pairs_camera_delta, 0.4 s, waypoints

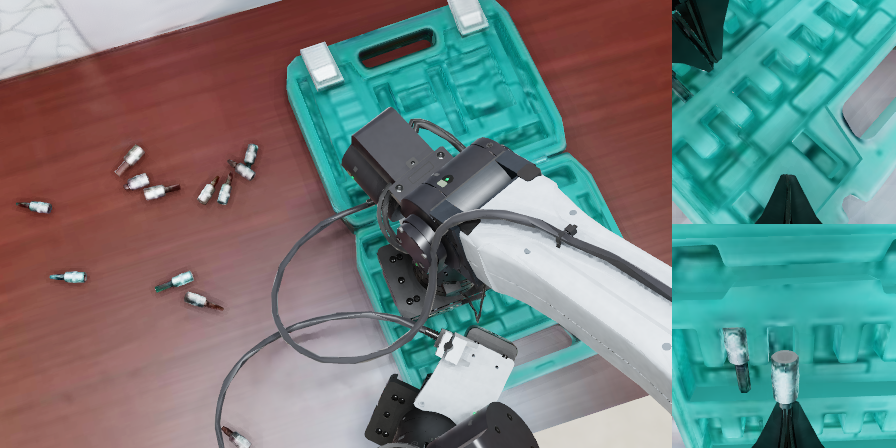R 96 58 728, 5 29 95, 94 -35 6, 3. L 104 143 715, 29 -36 89, 90 41 -12, 0. Camera 769, -1 -27 -96

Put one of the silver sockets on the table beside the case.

R: position x=-4 y=-11 z=-22 rotation rx=+1.5 ry=-1.8 rz=+0.5 grip=-3 | L: position x=-4 y=+10 z=+9 rotation rx=-2.4 ry=-1.2 rz=+1.3
